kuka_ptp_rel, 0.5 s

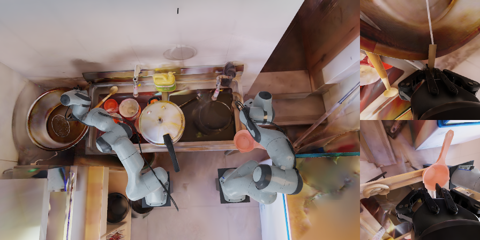R joints 37 -21 -55 -146 -18 115 -82, 330 -388 181, -30 7 -95, -93 20 30, 39. L joints 28 69 22 -53 -52 137 108, 705 798 53, 48 5 -88, 60 71 37, 10. Camera 2 0 1794, 24 4 -97, -5 -100 -6

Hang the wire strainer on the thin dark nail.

R: PTP_REL {A1 0.01, A2 -0.01, A3 -0.01, A4 -0.03, A5 0.00, A6 0.13, A7 0.01}
R: GRIP(39.6)
L: PTP_REL {A1 4.57, A2 -14.55, A3 -4.30, A4 -11.72, A5 -10.77, A6 -1.20, A7 -1.47}
L: GRIP(0.3)
